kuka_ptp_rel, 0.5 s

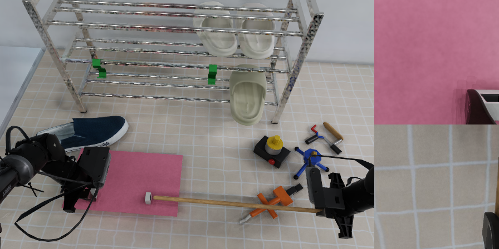R joints -10 90 -50 13 51 -108, 274 -302 60, 10 17 -98, 99 0 11, 9. L joints 5 93 -53 -15 57 104, 274 279 57, -1 -21 -98, -100 0 1, 22. Camera 10 11 764, 58 5 -81, 8 -100 0

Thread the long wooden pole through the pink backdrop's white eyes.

R: PTP_REL {A1 -0.08, A2 -0.01, A3 0.05, A4 0.10, A5 0.02, A6 -0.12}
R: GRIP(0.0)
L: PTP_REL {A1 0.08, A2 0.00, A3 -0.11, A4 -0.09, A5 0.10, A6 0.09}
L: GRIP(0.0)
